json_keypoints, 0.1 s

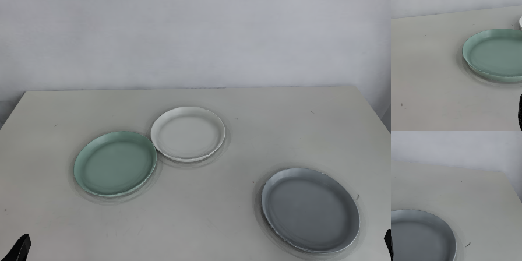R 175 -291 155, 98 6 -21, 7 -100 7, 94. L 173 290 131, 96 0 -30, -2 -100 -8, 94. Camera 17 -1 509, 70 2 -71, 2 -100 -1
{"right": {"points": [57.4, -297.8, 179.7, 170.5, -234.4, 151.0, 178.8, -347.6, 158.8]}, "left": {"points": [58.2, 289.6, 166.9, 171.7, 233.2, 127.1, 174.0, 346.6, 135.8]}}

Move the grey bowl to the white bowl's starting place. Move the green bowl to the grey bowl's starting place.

{"right": {"points": [58.8, -297.5, 181.4, 171.8, -234.6, 151.1, 179.2, -348.0, 156.9]}, "left": {"points": [59.9, 288.8, 171.6, 172.9, 232.2, 130.8, 174.7, 345.8, 136.9]}}
